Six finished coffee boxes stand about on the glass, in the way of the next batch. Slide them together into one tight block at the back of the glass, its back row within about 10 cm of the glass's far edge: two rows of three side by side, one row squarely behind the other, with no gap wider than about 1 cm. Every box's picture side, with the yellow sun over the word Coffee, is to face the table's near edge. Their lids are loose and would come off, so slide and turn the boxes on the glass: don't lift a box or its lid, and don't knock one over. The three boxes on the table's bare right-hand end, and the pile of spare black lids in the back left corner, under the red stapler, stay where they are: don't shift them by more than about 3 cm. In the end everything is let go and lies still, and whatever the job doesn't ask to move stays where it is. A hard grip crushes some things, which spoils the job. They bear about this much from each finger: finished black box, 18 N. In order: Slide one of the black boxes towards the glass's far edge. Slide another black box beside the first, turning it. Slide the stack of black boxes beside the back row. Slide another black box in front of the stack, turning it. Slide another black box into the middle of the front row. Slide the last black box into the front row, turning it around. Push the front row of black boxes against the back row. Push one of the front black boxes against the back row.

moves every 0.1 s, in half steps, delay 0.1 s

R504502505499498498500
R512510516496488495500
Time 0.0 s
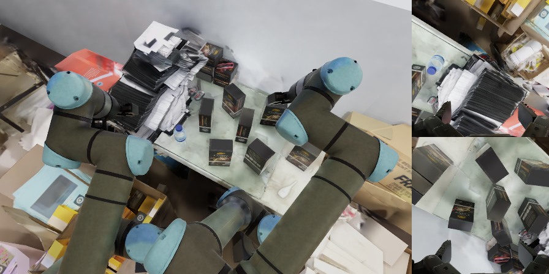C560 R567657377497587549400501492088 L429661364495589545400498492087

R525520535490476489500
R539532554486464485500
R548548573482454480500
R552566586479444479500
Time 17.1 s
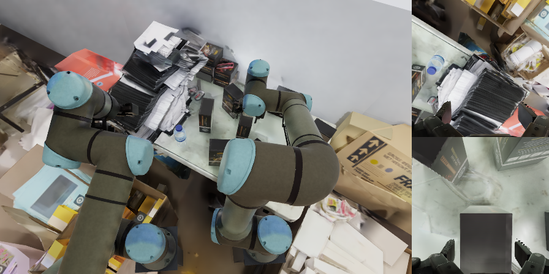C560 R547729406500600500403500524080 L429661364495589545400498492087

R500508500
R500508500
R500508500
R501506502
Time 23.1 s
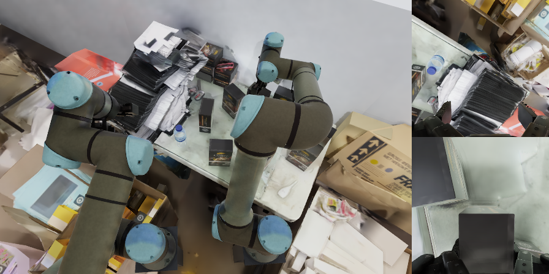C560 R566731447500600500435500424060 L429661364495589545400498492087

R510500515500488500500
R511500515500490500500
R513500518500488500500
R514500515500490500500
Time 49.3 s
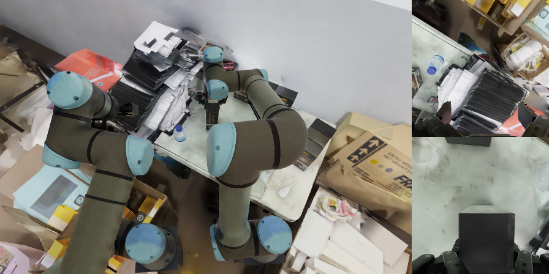C560 R507731425500600499400500496060 L429661364495589545400498492087

R526498521502478499500
R526498521500478500500
R526498521500478500500
R527498520501478502500
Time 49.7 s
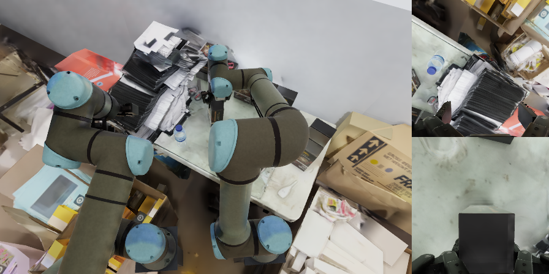C560 R513731428500600500402500481060 L429661364495589545400498492087

R527498520501478502500
R526498521500478500500
R526498521500478500500
R527498520500478500500
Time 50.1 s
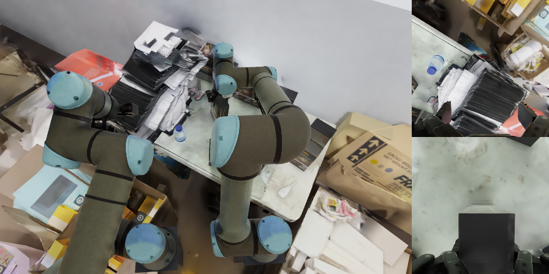C560 R517731431500600500405500469060 L429661364495589545400498492087

R527498520500478500500
R525498519500478500500
R525498519502478499500
R527498520502478499500
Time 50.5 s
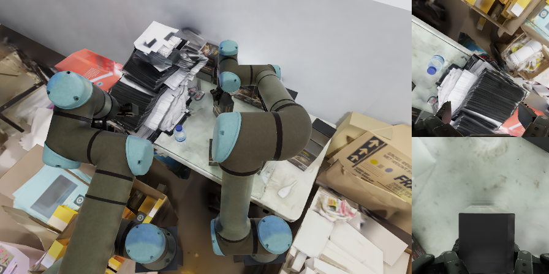C560 R522731435500600499411500454060 L429661364495589545400498492087

R526496521500478500500
R527496520500478500500
R525498519501478502500
R526500521501478502500
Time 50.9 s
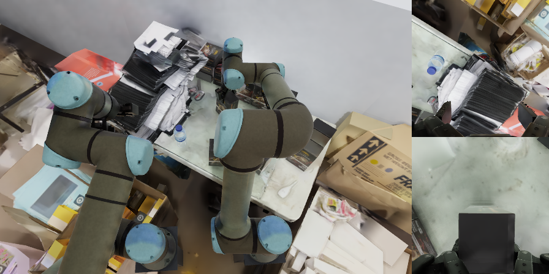C560 R527731438500600499419500442060 L429661364495589545400498492087

R526498523500478500500
R527498520500478500500
R527498520502478499500
R525498519500478500500
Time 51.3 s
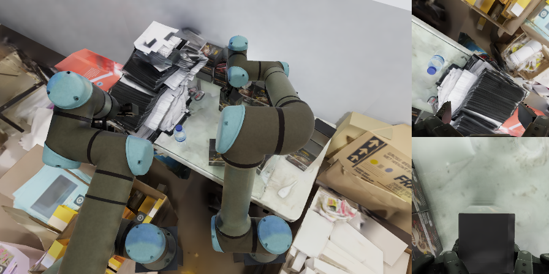C560 R531731441500600499426500432060 L429661364495589545400498492087

R516498515502486499500
R515498513500488500500
R517498512500488500500
R518496514500486500500
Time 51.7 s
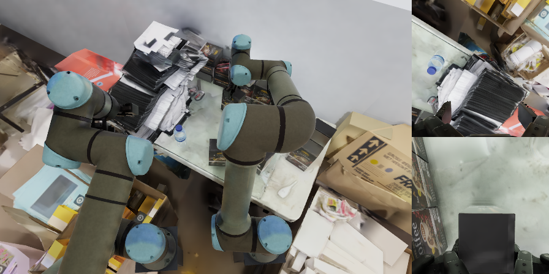C560 R535731444500600500435500424060 L429661364495589545400498492087

R515498513500488500500
R513498514503490501500
R515498513501490502500
R511498510500492500500
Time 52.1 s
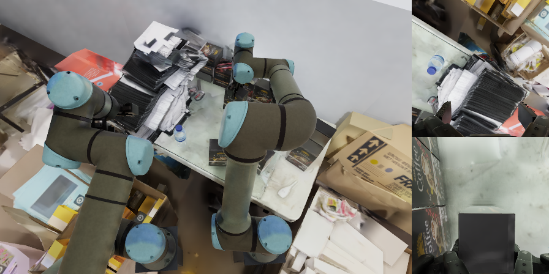C560 R538731446500600500441500419060 L429661364495589545400498492087

R511498508500492500500
R510498511502494499500
R510498511502494499500
R507498510
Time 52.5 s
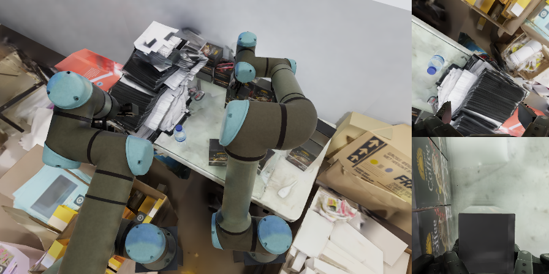C560 R540731447500600500444500417060 L429661364495589545400498492087

R508496507500496500500
R507498506500496500500
R505498506
R505498506500496500500
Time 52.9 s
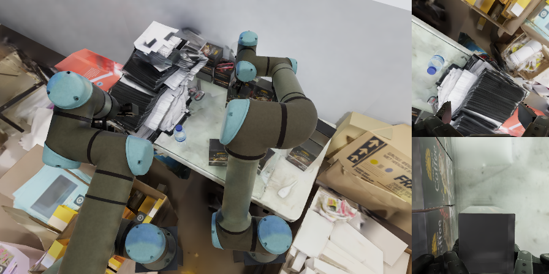C560 R541731448500600500447500415060 L429661364495589545400498492087

R505498506
R504498505
R503498505501498502500
R505498506
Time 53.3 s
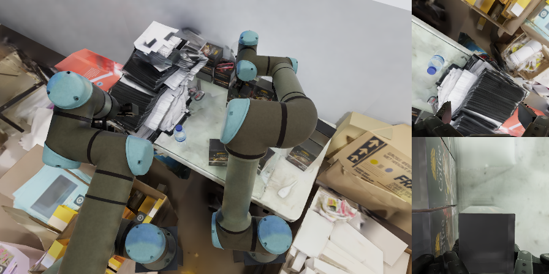C560 R542731449500600499448500414060 L429661364495589545400498492087

R505498506500496500500
R505498506
R504498505
R503498505502498499500
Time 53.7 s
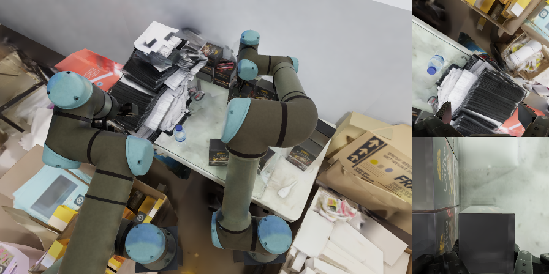C560 R543731450500600499450499414060 L429661364495589545400498492087

R504498505
R505498506
R504498505500498500500
R502498504
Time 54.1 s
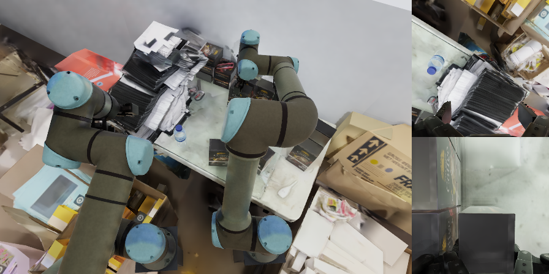C560 R543731450500600500451500413060 L429661364495589545400498492087

hold
hold
hold
R500498500501500502510
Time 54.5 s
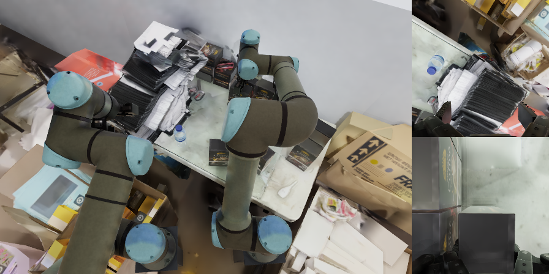C560 R544731451500600500451500413060 L429661364495589545400498492087

R500496500501500502510
R499490498500500500510
R498482496
R497462499
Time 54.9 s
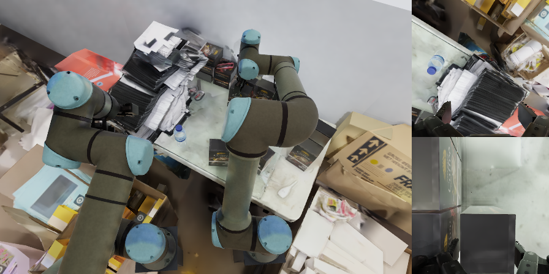C560 R544730451500600499451499413070 L429661364495589545400498492087

R498448501
R498432501
R499428498
R500450500
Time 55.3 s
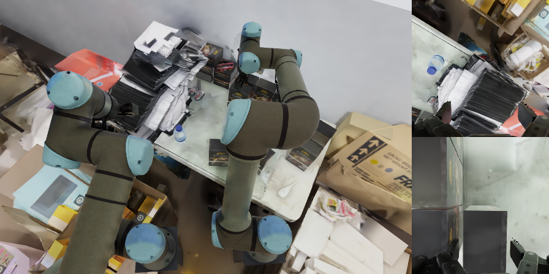C560 R544721450500600499451499413070 L429661364495589545400498492087

R500478500
hold
hold
R493496490501498502500
R478488464501492502500
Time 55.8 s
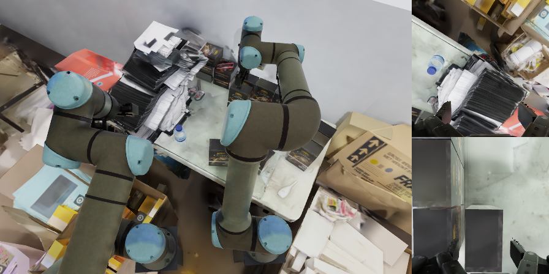C560 R543717450500600499451500413070 L429661364495589545400498492087

R459478422500486500500
R439472381500478500500
R429474346500474500500
R426480320500468500500
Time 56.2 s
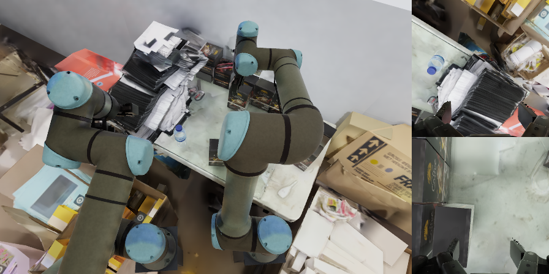C560 R536713435500600499460499408070 L429661364495589545400498492087

R427492304502468499500
R434506297502466499500
R444520298500468500500
R457528312500470500500
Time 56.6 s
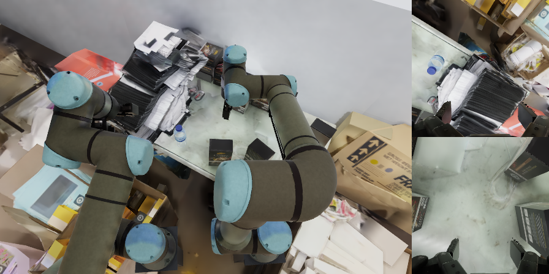C560 R524712404500600500477500403070 L429661364495589545400498492087

R467532338500474500500
R478530375501480502500
R487522422500486500500
R495512467
